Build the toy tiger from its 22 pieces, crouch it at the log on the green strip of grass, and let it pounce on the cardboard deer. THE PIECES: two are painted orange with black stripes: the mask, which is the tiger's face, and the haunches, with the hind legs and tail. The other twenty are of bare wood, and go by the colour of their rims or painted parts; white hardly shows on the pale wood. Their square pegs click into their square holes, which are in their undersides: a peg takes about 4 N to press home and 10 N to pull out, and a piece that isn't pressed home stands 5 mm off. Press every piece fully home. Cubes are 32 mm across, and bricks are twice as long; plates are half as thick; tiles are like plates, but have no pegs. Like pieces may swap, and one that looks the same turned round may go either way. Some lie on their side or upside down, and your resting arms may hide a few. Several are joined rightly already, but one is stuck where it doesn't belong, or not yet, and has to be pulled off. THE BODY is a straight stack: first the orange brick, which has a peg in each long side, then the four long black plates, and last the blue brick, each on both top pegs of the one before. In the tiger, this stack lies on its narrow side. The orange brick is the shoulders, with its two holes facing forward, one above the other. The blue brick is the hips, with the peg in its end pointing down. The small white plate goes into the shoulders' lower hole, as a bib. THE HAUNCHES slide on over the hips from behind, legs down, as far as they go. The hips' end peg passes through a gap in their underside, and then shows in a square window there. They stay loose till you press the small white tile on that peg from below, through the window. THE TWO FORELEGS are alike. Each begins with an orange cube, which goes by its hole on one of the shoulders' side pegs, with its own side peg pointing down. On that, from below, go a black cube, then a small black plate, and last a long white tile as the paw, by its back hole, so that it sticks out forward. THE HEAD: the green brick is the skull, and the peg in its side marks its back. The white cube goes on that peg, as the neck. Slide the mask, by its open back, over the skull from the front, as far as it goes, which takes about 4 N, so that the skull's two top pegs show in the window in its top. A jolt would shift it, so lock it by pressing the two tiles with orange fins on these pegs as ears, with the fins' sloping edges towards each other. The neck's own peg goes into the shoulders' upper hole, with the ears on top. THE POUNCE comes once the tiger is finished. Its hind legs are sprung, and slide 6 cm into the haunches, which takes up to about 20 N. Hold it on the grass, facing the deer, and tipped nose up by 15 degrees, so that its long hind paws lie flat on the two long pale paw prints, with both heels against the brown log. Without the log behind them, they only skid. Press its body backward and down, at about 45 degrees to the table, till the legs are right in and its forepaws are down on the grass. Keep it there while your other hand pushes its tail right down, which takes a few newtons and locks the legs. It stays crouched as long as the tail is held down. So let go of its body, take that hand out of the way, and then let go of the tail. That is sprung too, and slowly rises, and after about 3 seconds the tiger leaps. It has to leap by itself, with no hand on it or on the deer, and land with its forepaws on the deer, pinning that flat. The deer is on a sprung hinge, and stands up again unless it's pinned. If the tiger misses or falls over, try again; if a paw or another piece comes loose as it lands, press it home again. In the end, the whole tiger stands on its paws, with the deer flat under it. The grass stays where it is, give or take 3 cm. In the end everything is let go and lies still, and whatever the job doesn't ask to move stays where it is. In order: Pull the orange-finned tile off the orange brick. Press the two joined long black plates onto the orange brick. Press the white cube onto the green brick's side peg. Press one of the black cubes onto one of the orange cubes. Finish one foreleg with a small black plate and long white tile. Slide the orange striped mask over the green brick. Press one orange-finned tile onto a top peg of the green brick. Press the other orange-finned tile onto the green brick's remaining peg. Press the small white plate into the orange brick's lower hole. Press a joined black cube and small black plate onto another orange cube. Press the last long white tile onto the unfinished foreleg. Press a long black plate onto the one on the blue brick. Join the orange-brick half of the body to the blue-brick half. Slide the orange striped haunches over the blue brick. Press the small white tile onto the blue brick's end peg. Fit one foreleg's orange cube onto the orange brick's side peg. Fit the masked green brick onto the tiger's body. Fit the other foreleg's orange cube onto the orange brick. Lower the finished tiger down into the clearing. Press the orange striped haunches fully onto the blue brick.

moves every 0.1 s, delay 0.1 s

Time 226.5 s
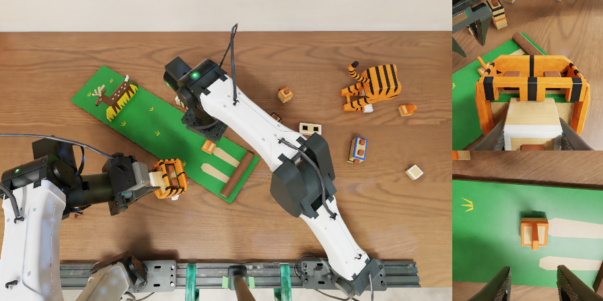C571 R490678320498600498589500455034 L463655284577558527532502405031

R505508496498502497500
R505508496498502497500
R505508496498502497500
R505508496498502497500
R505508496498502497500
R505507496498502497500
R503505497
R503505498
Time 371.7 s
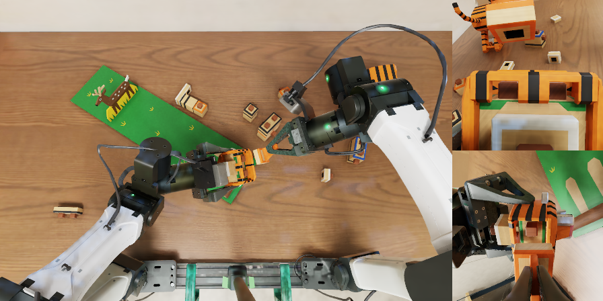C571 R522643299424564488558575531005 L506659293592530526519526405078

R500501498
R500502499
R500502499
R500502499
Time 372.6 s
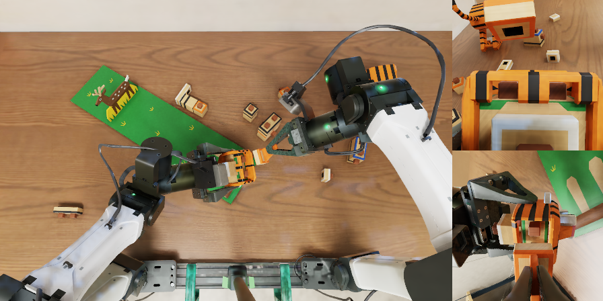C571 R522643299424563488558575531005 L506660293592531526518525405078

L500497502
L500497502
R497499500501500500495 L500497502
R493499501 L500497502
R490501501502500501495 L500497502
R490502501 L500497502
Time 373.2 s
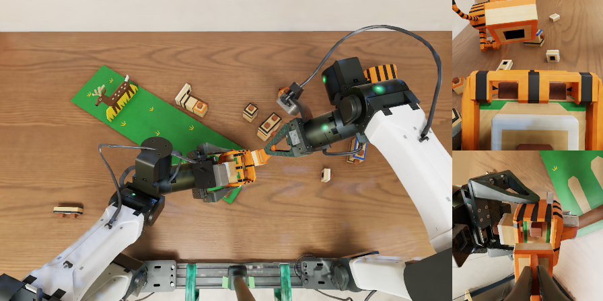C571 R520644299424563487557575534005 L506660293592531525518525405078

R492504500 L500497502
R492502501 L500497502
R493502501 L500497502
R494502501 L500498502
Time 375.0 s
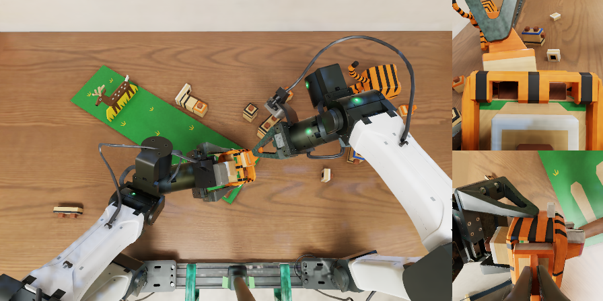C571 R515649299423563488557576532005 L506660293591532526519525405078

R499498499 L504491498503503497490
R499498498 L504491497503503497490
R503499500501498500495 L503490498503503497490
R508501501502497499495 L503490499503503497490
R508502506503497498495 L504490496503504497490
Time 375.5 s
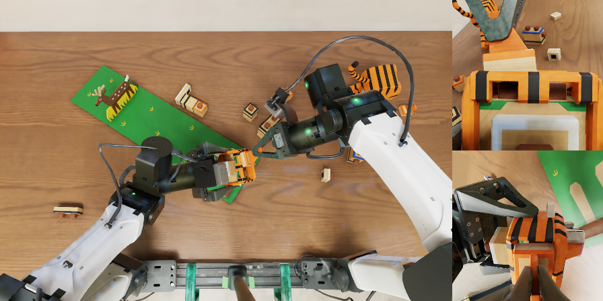C571 R516649299423563488557576532005 L506660293591532526519524405078

R508502513504499498495 L504490493503505497490
R507503517505500497495 L505491490502506496490
R508503519505502497495 L506490487502508496490
R510503522506502496495 L506490484502509495490
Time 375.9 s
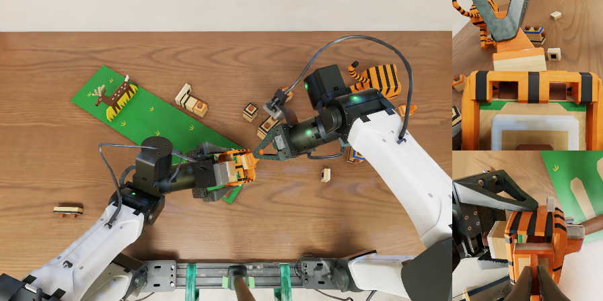C571 R516650298424563485556576534005 L506660293591532526519524405078

R511504524506503495495 L507490481502510495490
R511504523508505494495 L507490481502510495490
R511504520510508492495 L507490481502510495490
R511504517510511490495 L507490482502510495490
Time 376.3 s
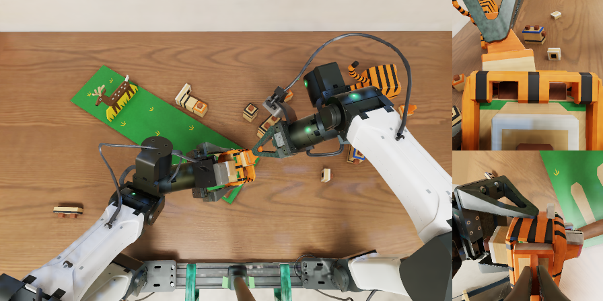C571 R515649300423562487555576535005 L506660293591532527519524405078

R512504513510513488495 L507489480501511494490
R511503510509513489495 L507490483501510495490
R509503507508513490495 L506490485501509495490
R501504498504508494495 L504489494502505496490
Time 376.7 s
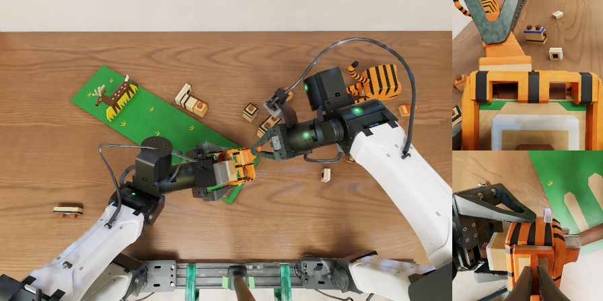C571 R514649300425566497561571536005 L506660293591532527519525405078

R495504490499504497495 L502489503504501497490
R495505489497501498495 L503487506505501497490
R494506487496499499495 L504484507505501497490
R497511493496500498495 L508478498507506495490
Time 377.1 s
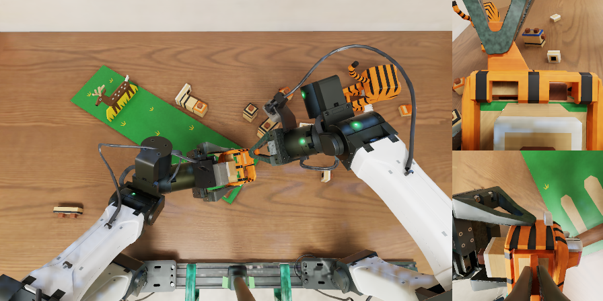C571 R514650299426568501564569535005 L506660293592531526518525405078

R498516498497500496495 L512470490509511492490
R498518496496499496495 L515463487511514491490
R497521494495499496495 L518456484514518489490
R497521494495499496495 L518456484514518489490
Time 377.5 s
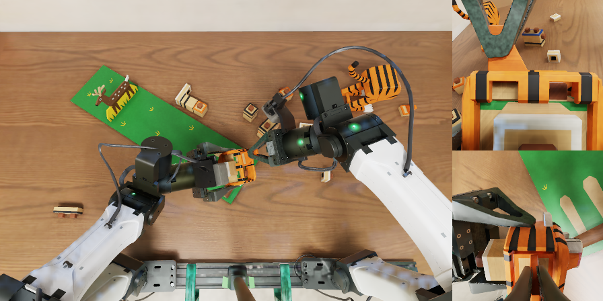C571 R513650299427568502564568535005 L506660293591531526519525405078

R497520493495498496495 L518456483513518489490
R500515496496499496495 L512468489509512492490
R502509499498500497495 L507481495506507495490
R503504502499501498495 L502492499502502498490
R505500504501502498495 L496503503499498501490
R506498505 L495505504499496501490
R506497505501502499495 L494508504498495502490
R506497505501502499495 L494508504498496502490
R506497505 L494508504498496502490
R505497505 L495508503498496502490
R505497504 L495508503498496502490
R505497504 L495508503498496502490
R505497504 L495508503498496502490
R505497504 L495508503498496502490
R505497504 L495508504498496502490
R505497504 L495507503498496502490
R504496505 L495507503498496502490
R504496505 L495507503498496502490
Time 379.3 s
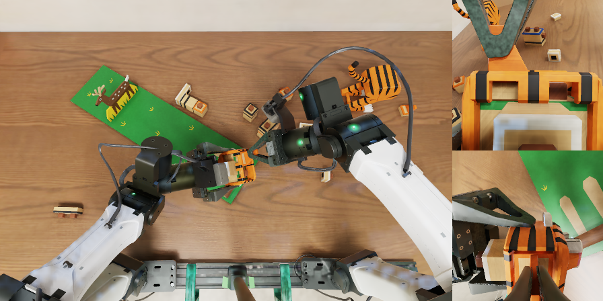C571 R513650299427568502564568535005 L506660293591532526519525405078

R504496506 L495508503498496502490
R504496506502502499495 L495507503498496502490
R504496506502502499495 L495507503498496502490
R504496506502502499495 L495507503498496502490
R504496506 L495507503498496502490
R504496506502502499495 L495507503498496502490
R504497506 L495507503498496502490
R503497505 L495507503498496502490
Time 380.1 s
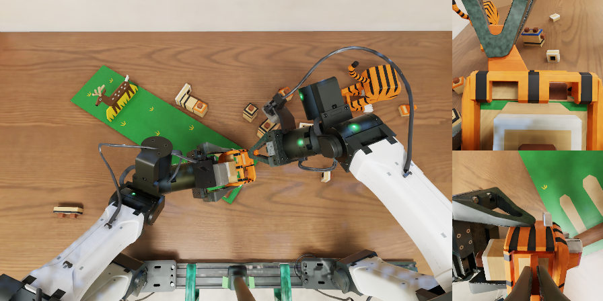C571 R513650299427568502564568534005 L506660293591531525518525405078

R503497505 L495507503498496502490
R503497505502501499529 L495507503498496502490
R503497505502501499529 L495507503498496502490
R502496506503501500518 L496506503499497501490
R499495505503500501500 L498504500
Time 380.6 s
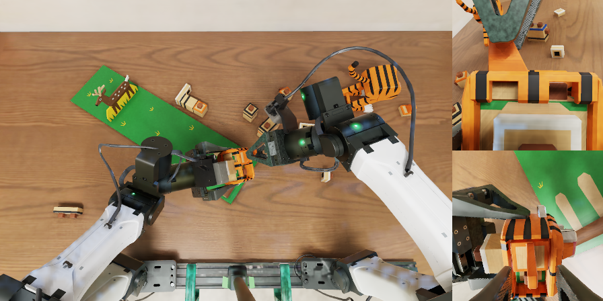C571 R515651299428569502566568533033 L505661294590533529521525405078

R498495504503500501500 L500502498
R498495504503499501500 L500501498
R498495503503499501500
R497494503503499502500
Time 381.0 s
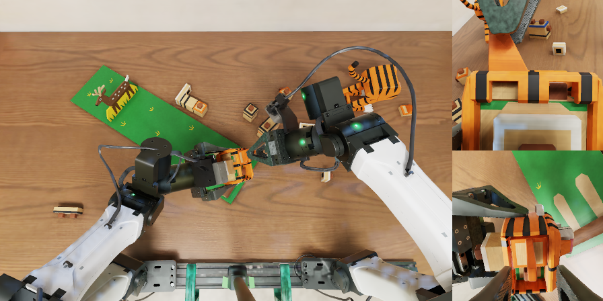C571 R515651299428570503567567533033 L505662294589534529522525406078

R505487503503500502500
R513481502503500502500
R529471505506501500500
R541463508510500499500
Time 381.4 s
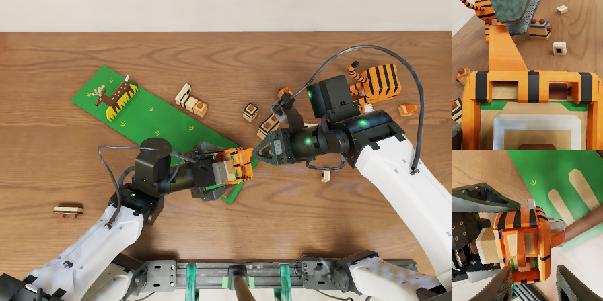C571 R521649299431572502570566527033 L504662294589534530522525406078

R555464513515502496500 L501500498
R564471516519502492500
R570479517519503486500
R573483518518502482500
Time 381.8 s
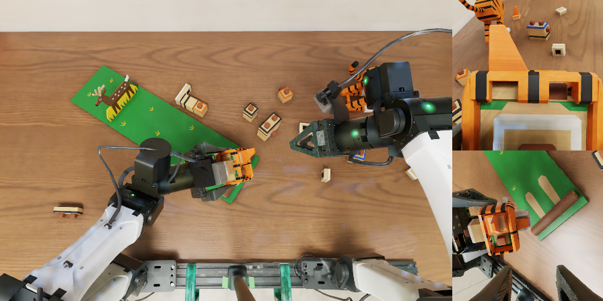C571 R540641302436576512576561524033 L505662294590533529522524405078

R573487526516502479500
R573491533513501478500
R572500539507501478500
R573505540504502479500
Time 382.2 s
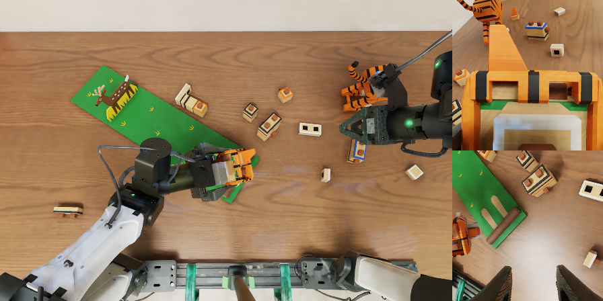C571 R568636312455585528589538525033 L505662294590533528521524405078

R573509539502502480500
R573512537501502481500
R570520537499502484500
R568527539498501486500
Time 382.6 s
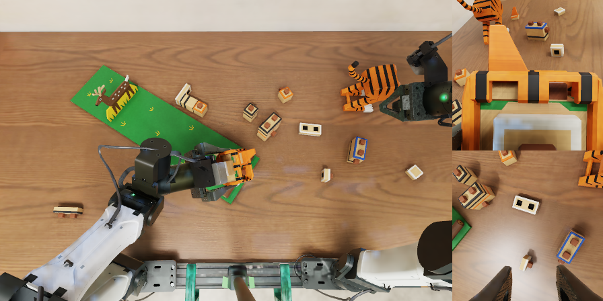C571 R589638323472591530595523521033 L505662294590533528521524405078

R565536539498501488500
R564540538498501489500
R562544533497501490500
R562546531497500490500
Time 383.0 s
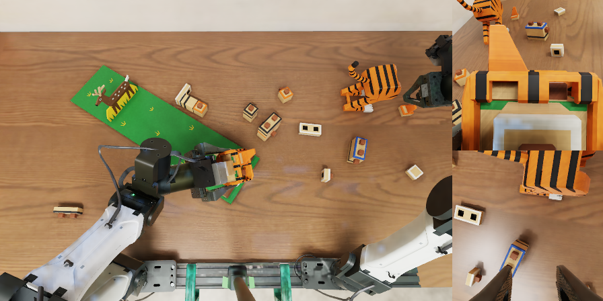C571 R611649335483595528598512517033 L505662294590533528521524405078

R558548525497500491500
R555548521497500492500
R547544516497500493500
R541541514498500493500
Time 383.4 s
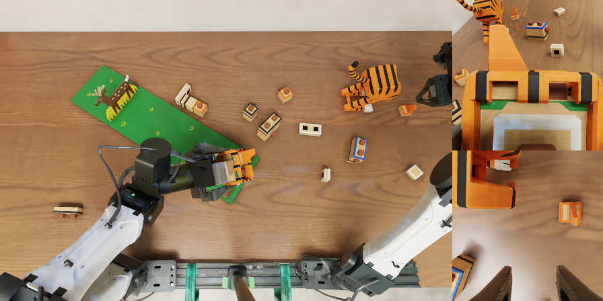C571 R630665342491597524599505514033 L505662294590533528521524405078

R528538512499499495500
R518536512500499496500
R508531510
R502528508
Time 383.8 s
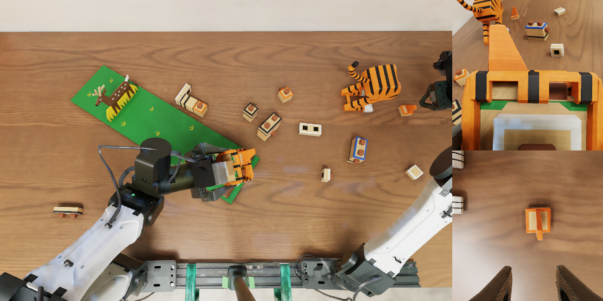C571 R639675346498597524599499514033 L505662294590533528521524405078

R497525502497500502500
R496523500497500503500
R495520500497500502500
R495516500498499502500
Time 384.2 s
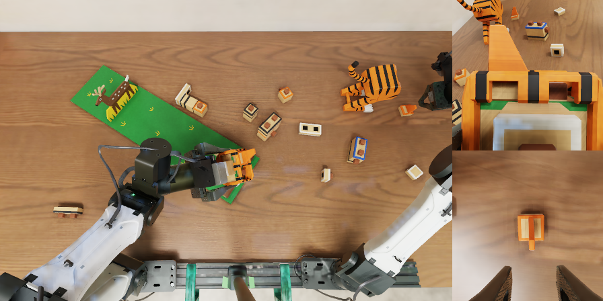C571 R640678347499597525599498514033 L505662294590533528521524405078

R495516500498499502500
R495516501498499502500
R495516501498500502500
R495516501
R495516500498500502500
R495516500498500502500
R495516500498500502500
R496515501
R496515501
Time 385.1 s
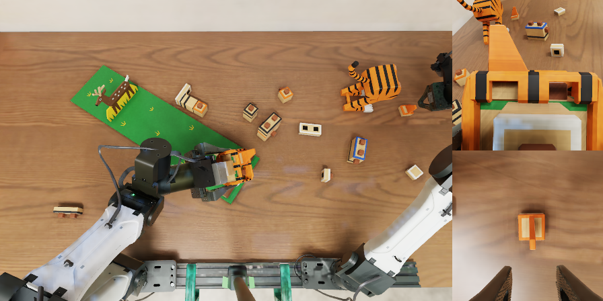C571 R640678347498597524599498514033 L505662294590533528521524405078

R495513501
R495512501
R496512501
R496512501
R496512501
R496512501
R496512501
R496510501
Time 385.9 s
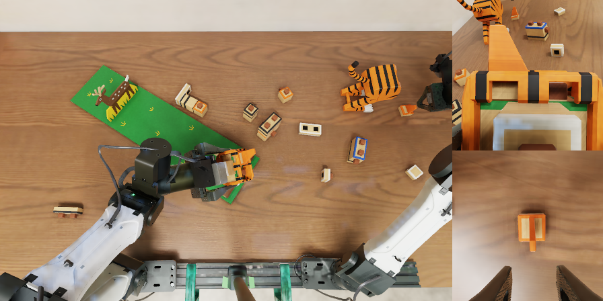C571 R640679347498597524599498514033 L505662294590533528521524405078

R496508501
R496507501
R497506500
R498506500
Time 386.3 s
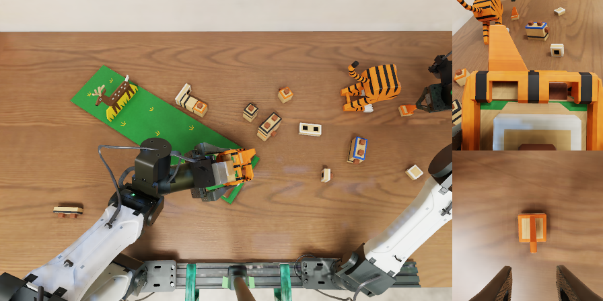C571 R640680346498597523599499514033 L505662294590533528521524405078

R498506500
R498514504500499501500
R499522508500498500500
R498529508
R496533506
R494528506
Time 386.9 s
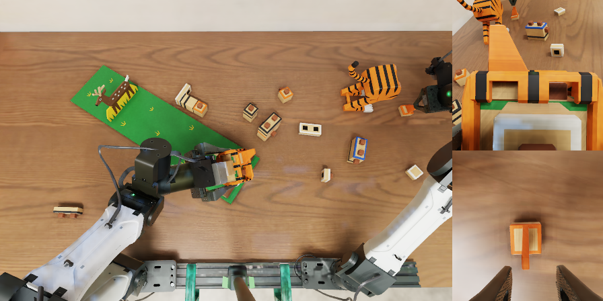C571 R642686349499597525599498514033 L505662294590533528521524405078

R493522505
R493513504
R494508503
R495505502
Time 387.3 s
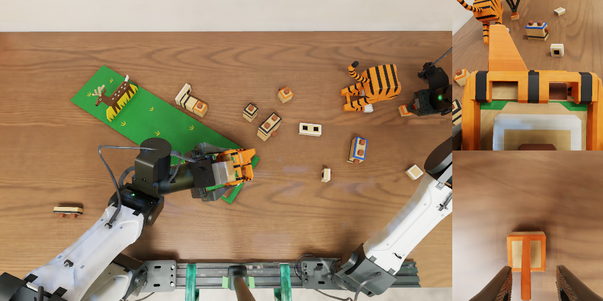C571 R641691350498597524599498515033 L505662294590533528521524405078

R495505502
R495505502
R495505502
R495505502
R495505502
R496505501
R497504500
R499502500
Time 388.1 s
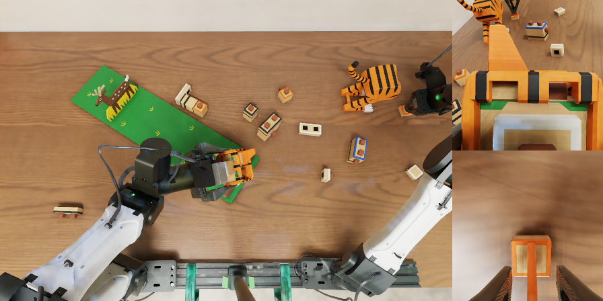C571 R640692350498597524599499516033 L505662294590533528521524405078

hold
hold
hold
R500499500501500500467 L496496504494498499490
R500499500501500500467 L491493508487497497490
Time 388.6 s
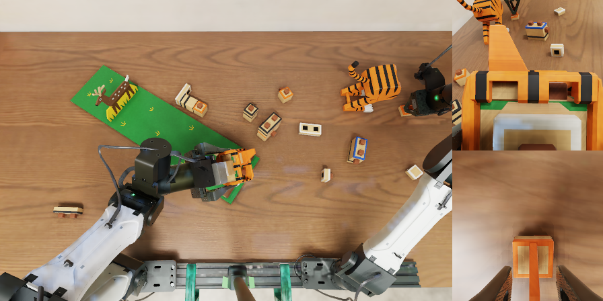C571 R640693350497597523599499516022 L504662294590534528521523405078

R500499500500499500490 L486499514480495493490
R500498499500499500495 L486500520477494489490
R500486500500500500495 L488514516477495488490
R500475500500500500495 L490521510479497487490
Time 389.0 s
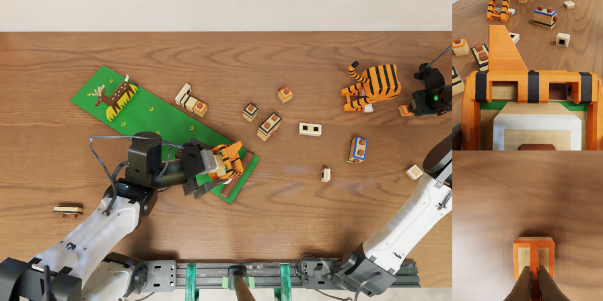C571 R640693350497597523599499516005 L498668298588537529531501405078

R500452505503500499495 L501512500484499490490
R504431514507499496495 L509505489486501492490
R501415516511499495495 L515494487492502494490
R497409517514499494495 L517491488494503496490
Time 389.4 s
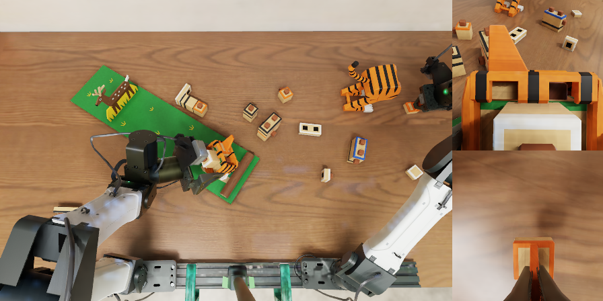C571 R639682349496598521599501516005 L496672301590533530536486408078

R488409510514499495495 L514493490495503498490
R483403507516499495495 L509493494498502498490
R467405504516498498495 L505493496
R455406503517498501495 L505494496
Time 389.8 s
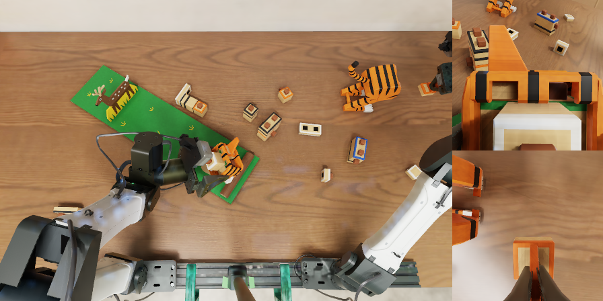C571 R635661351498596527598497518005 L499672299591533527534480408078

R436422503514497507495 L505494496
R424435505512496512495 L505494496
R415450501507496516495 L505494496
R412463496503496519495 L505494496
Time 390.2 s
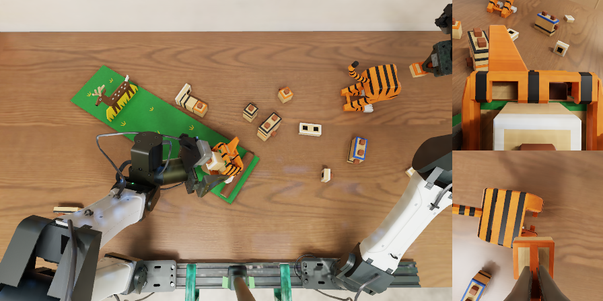C571 R612643353488593534597504524005 L499672299591533527535479408078

R414470490500497521495 L505494496
R415469485499497521495 L505494496
R417466479498497521495 L505494496
R416464473497497521495 L504495497
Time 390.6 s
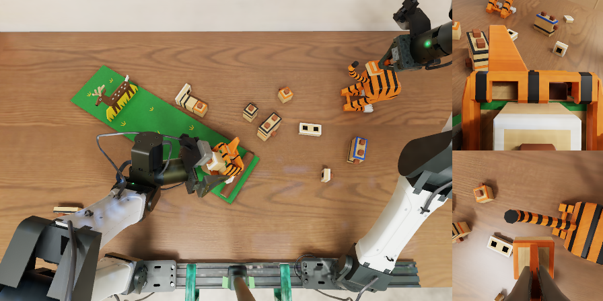C571 R588643351470592526593523528005 L500671299591532527534480408078

R418465467495498521495 L502497498
R419466463494498520495 L501499498
R423467458492498520495
R425467454491498520495
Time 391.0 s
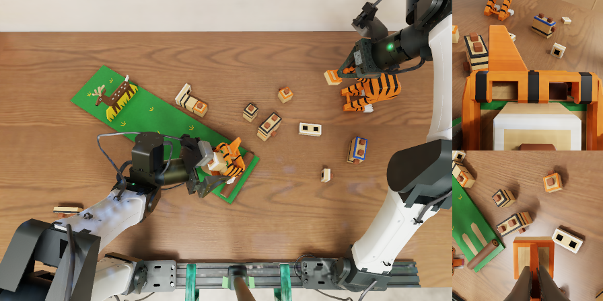C571 R562640342453587513586542529005 L500670298591532526533480408078

R429468449489498519495
R432469444488499519495
R436472439486499518495
R440475437485498518495
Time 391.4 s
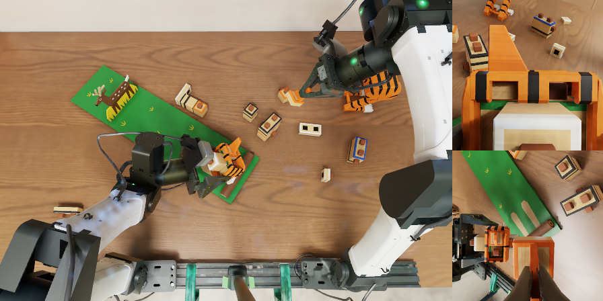C571 R539638326440580496577560523005 L500670298591532526533480408078

R450488443485499516495
R458502449486499514495
R473515461489501510495
R484521470492501508495
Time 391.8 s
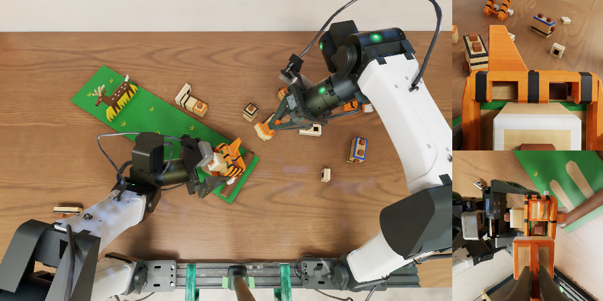C571 R523642309432570480569571514005 L500670298591532526533480408078

R492517477495502506495
R494513480497501505495
R495504483499501505495
R496498486501501505495
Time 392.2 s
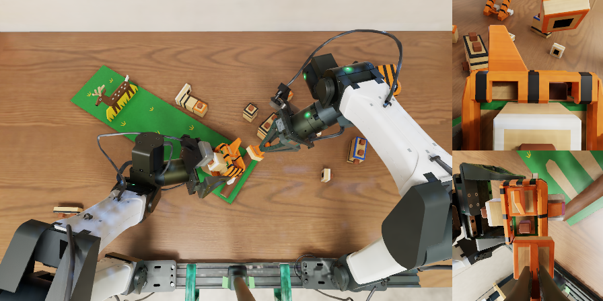C571 R520656301430566473568573506005 L500670298591532526533480408078

R497490491503501505495
R496485494503500505495
R496482497504500505495
R496482497504500505495
